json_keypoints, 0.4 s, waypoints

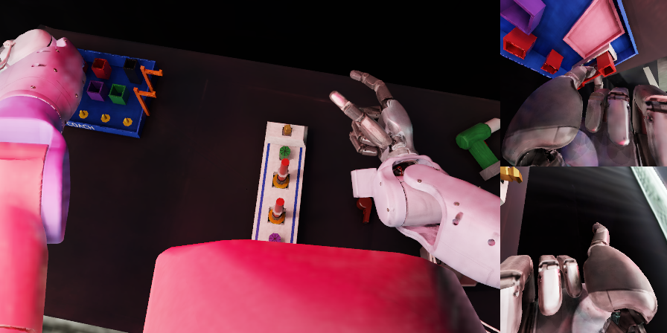R 550 -75 158, 45 89 1, -73 36 58, 94, tips -65 -36 198, -66 -149 200, -28 -75 101, -8 -76 93, 11 -84 84. L 572 532 44, 11 13 -99, -4 99 12, 2, tips -41 90 188, -42 99 188, -28 79 96, -7 80 91, 13 87 82. Camera 172 37 790, 34 4 -94, 13 -99 0
{"right": {"points": [495.8, -181.5, 156.5, 591.6, -95.1, 125.1, 508.4, -53.9, 191.1], "thumb": [-65.3, -35.7, 198.2], "index": [-66.3, -149.1, 200.0], "middle": [-28.2, -74.6, 101.0], "ring": [-8.3, -75.7, 92.6], "little": [11.3, -83.8, 83.7]}, "left": {"points": [558.9, 517.0, 162.5, 571.4, 542.9, 45.5, 572.2, 521.2, 42.8], "thumb": [-41.0, 90.0, 188.4], "index": [-41.5, 99.0, 187.8], "middle": [-27.6, 78.8, 96.4], "ring": [-6.8, 79.9, 90.6], "little": [12.5, 86.6, 82.0]}}

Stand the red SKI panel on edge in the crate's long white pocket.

{"left": {"points": [558.5, 517.6, 157.9, 570.8, 542.7, 40.8, 571.6, 522.9, 38.4], "thumb": [-41.0, 89.8, 188.5], "index": [-41.5, 98.9, 187.7]}}
